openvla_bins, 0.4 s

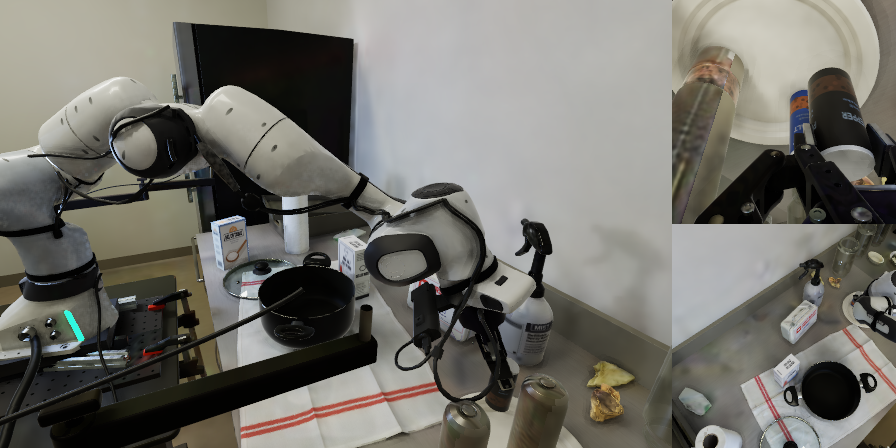R 280 250 572, 40 88 25, 21 -36 91, 39. Camera 564, 0 -93 -36

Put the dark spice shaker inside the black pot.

109 106 135 128 135 129 0
